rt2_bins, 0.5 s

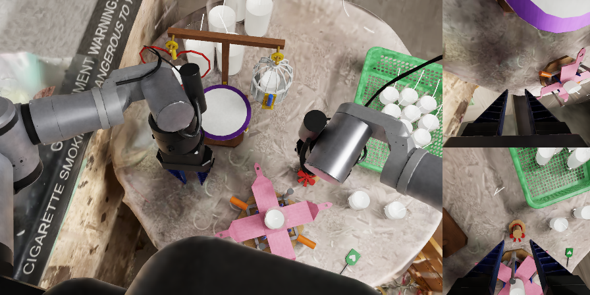R 416 -149 113, 24 -10 -97, -39 -92 0, 57. L 301 122 106, -24 -20 -95, 16 -97 17, 39. Camera 138 7 914, 30 9 -95, 27 -96 0

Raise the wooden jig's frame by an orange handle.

0 128 128 128 128 128 128 116 128 115 133 128 145 190 157
